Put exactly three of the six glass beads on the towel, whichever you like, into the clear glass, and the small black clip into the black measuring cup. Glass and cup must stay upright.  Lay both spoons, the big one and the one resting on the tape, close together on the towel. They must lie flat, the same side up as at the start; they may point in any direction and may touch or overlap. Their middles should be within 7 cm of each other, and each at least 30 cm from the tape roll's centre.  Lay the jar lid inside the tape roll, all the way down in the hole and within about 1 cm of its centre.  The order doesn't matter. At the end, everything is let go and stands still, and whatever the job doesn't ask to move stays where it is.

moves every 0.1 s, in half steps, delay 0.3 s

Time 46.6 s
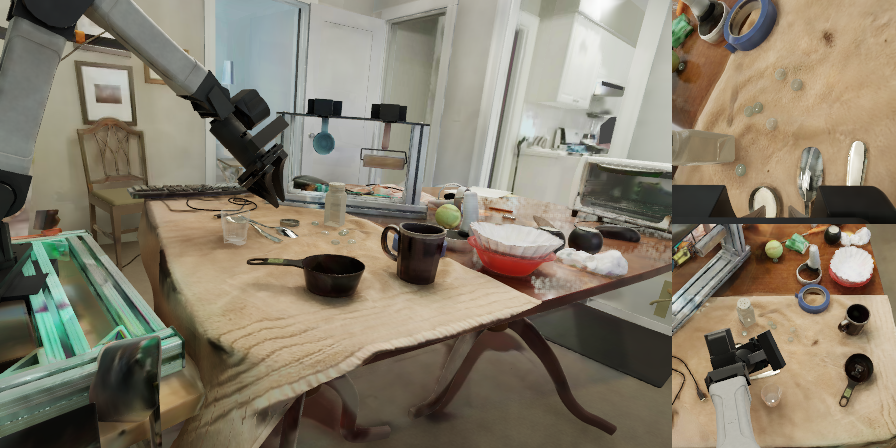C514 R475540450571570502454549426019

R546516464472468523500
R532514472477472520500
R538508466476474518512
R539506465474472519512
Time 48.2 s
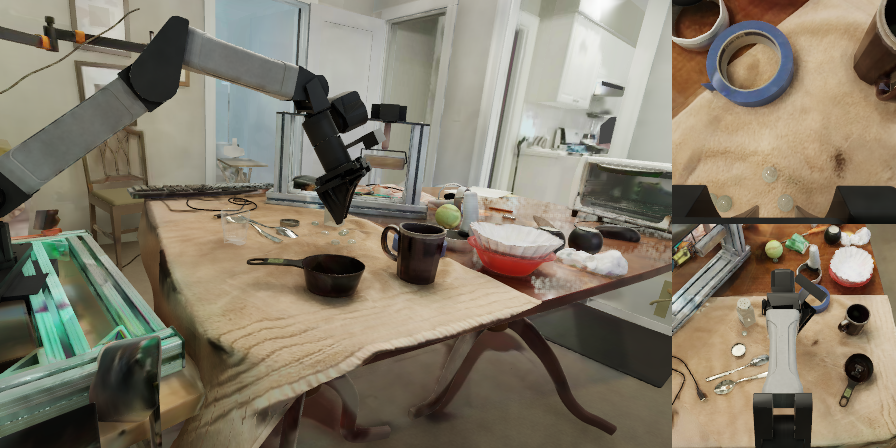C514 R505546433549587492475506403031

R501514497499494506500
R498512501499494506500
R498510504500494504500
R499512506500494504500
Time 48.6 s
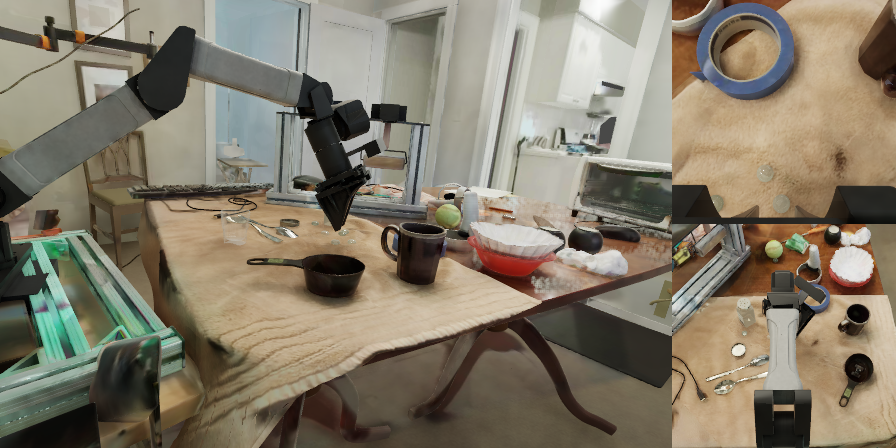C514 R505549433546588491476503403031

R498508504499494503500
R498506504501494502500
R500502504501494502500
R500502504501494502500
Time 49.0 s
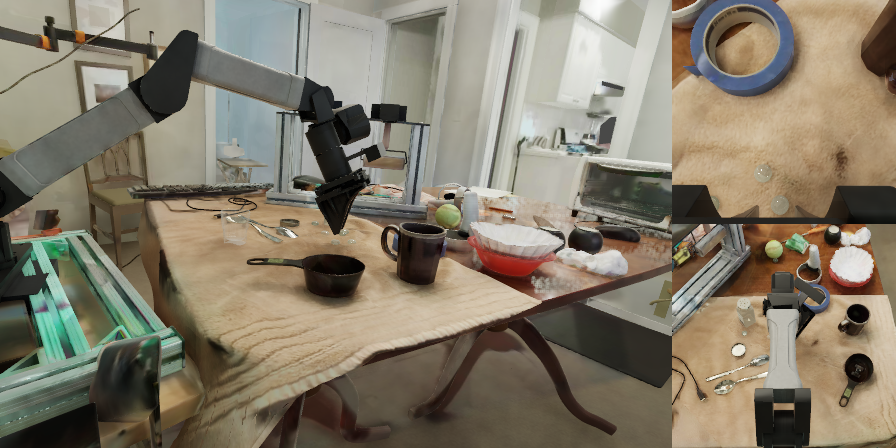C514 R504550433545589491476502403031

R500502504501494502500
R499502506501494502500
R500502504
R500500504
hold
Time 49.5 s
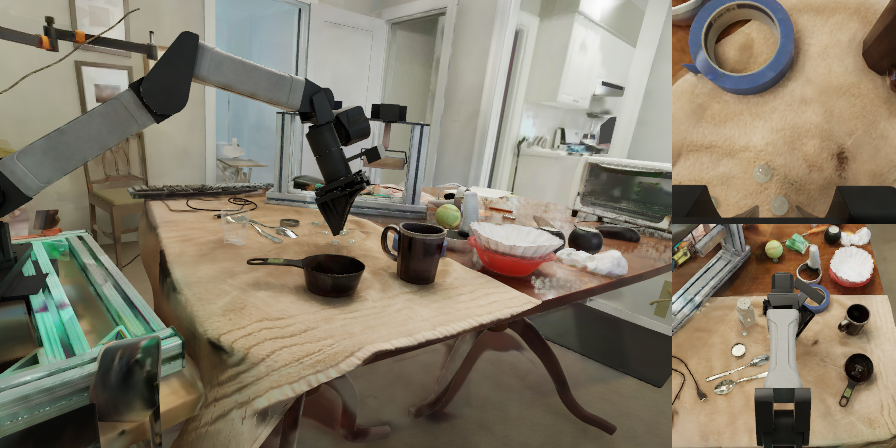C514 R504551433545589491477502403031

hold
hold
hold
hold
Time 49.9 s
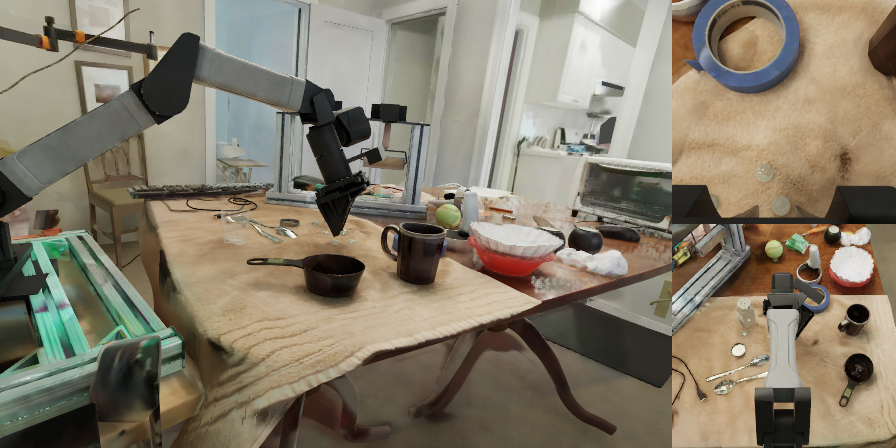C514 R504551433544589492479502402031

hold
R499506498
R498514497499500503500
R498514497
R497520495
R497524495498500504500
R497524495
R496528493
R496528493496500505500
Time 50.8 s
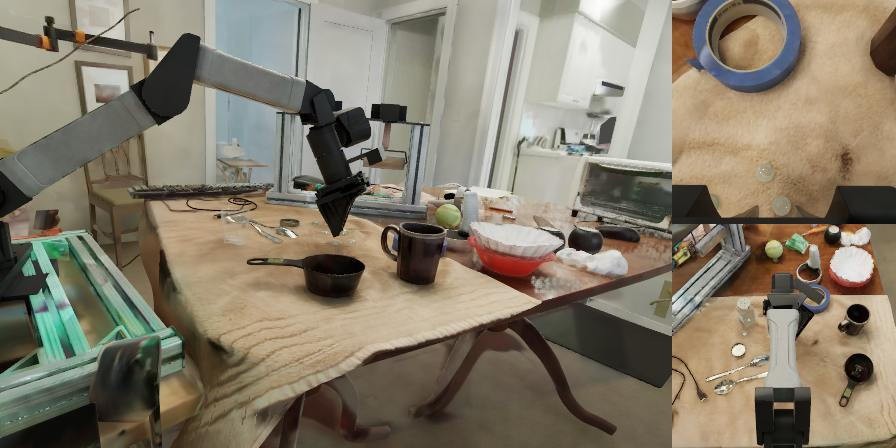C514 R504551434544590492479502402031

R496526493
R498522494
R500514496
R501510497
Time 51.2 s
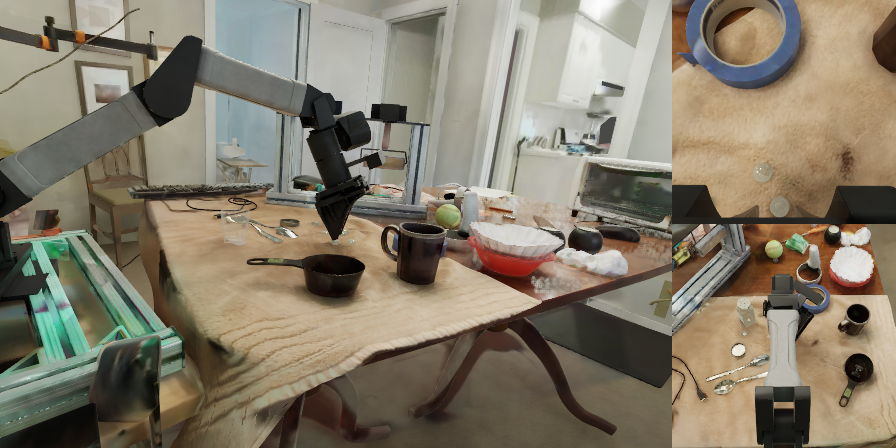C514 R504554433542590491479500402031

R500510496
R501510497
R501510497
R501508497
R502506499
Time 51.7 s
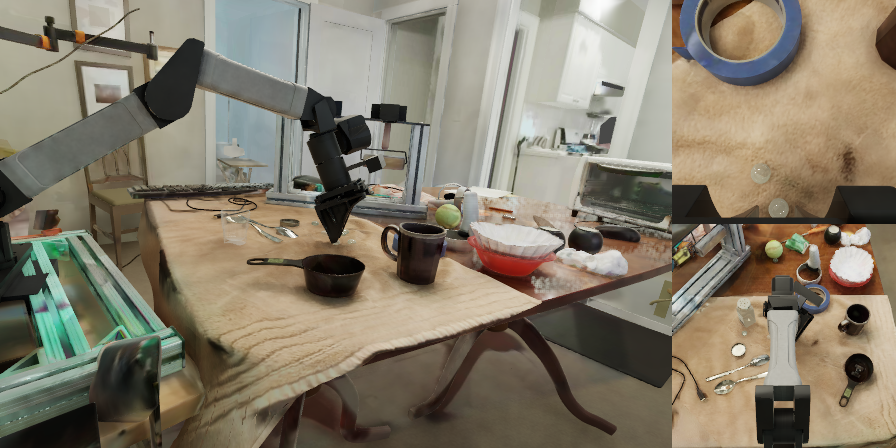C514 R503555433541591491479500402031

R504502500
R504498500
R504498500
R504498500502502499477
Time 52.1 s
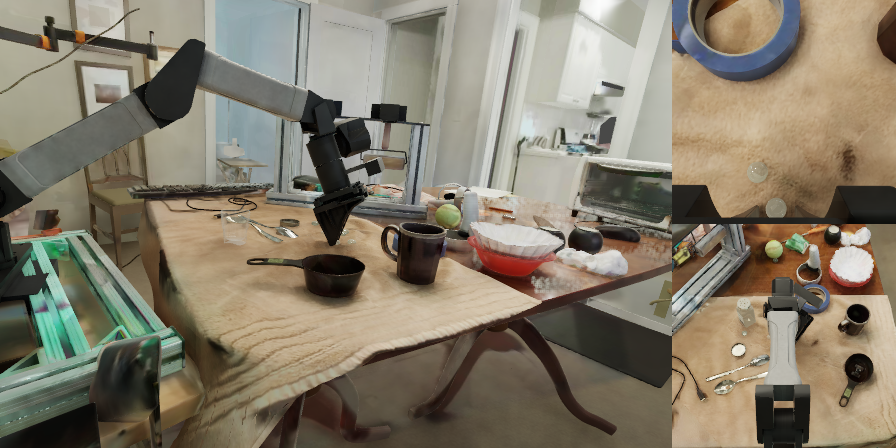C514 R503556433541591491479499402031

R504500500502502499477
R503498498500502500490
R503500498500502500495
R503498498500502500495
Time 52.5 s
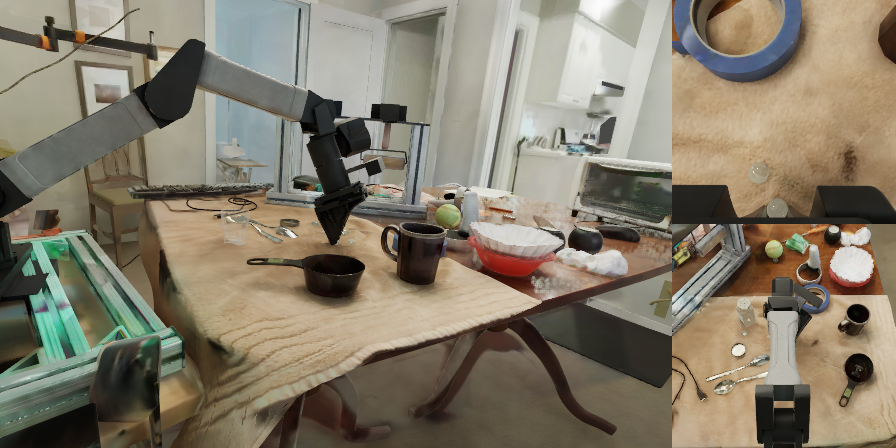C514 R503556433541591491479500402014

R503498498500502500495
R503498498500502500504
hold
hold
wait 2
